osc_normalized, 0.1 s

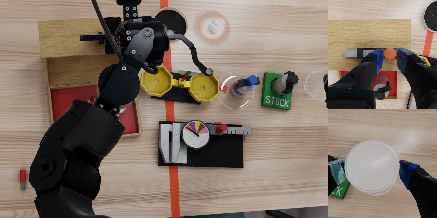R 386 -368 121, 78 9 -62, 11 -99 0, 64. L 446 133 176, 45 5 -89, 10 -100 -1, 17. Camera 152 207 873, 20 -20 -96, -4 -98 20

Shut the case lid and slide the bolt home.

[-0.007, 0.007, 0.064, 0.005, 0.009, 0.001, -0.27, 0.000, 0.000, 0.000, 0.000, 0.000, 0.000, 0.83]
